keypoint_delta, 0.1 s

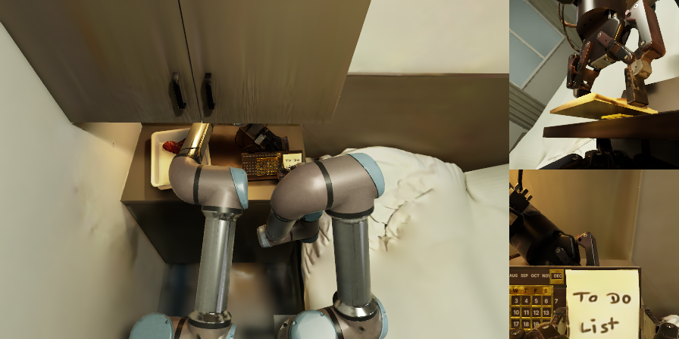R 173 1003 721, -9 43 90, 99 0 10, 79. L 168 1017 762, 77 39 -51, -61 69 -39, 0. Camera 1088, 1 82 57, 100 -2 0

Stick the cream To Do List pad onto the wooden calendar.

R500500500540500504460500496 L500500500503497502497503499
